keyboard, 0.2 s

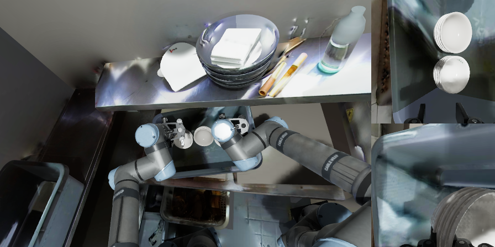R -36 851 468, -1 86 50, 2 50 -86, 18. L -280 780 443, -3 87 49, 3 50 -87, 41. Camera 1062, -23 83 51, 96 26 0

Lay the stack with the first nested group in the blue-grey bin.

R> f36 w28 x18 L> x1
